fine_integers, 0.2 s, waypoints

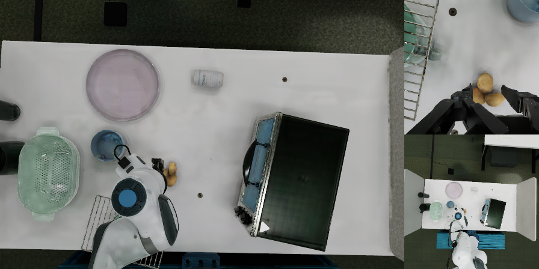R 391 145 60, 0 0 -100, 100 -1 0, 53. Camera 504 28 935, 4 -2 -100, 2 -100 3
39144,14544,6012,-22256,-22129,51,5336

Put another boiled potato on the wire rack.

39165,14565,3974,-22446,-21901,56,5371
